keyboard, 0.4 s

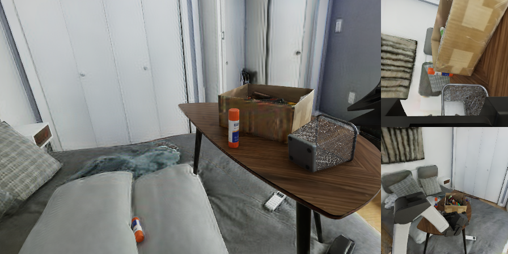R 351 199 485, -85 20 48, 29 95 11, 34. Camera 304, -2 39 92, 100 6 0

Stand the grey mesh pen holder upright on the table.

> a23 f7 q2
